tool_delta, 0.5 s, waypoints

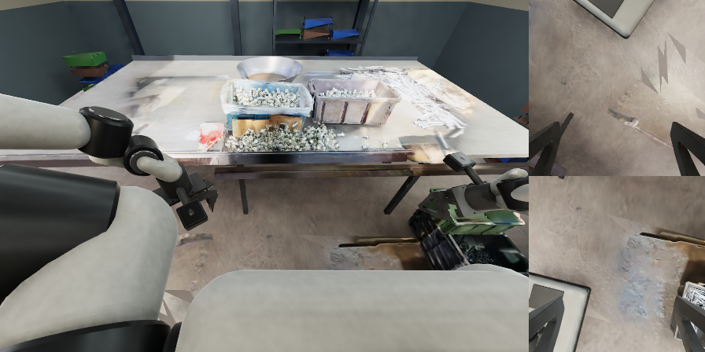R 459 433 318, -12 87 48, 97 1 24, 89. L -170 408 261, 9 99 -11, -82 1 -57, 89. Base. Camera 564, 0 72 70, 100 0 0

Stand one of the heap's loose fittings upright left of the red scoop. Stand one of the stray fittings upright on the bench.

R500500500 L500500500500500500500 B524500498
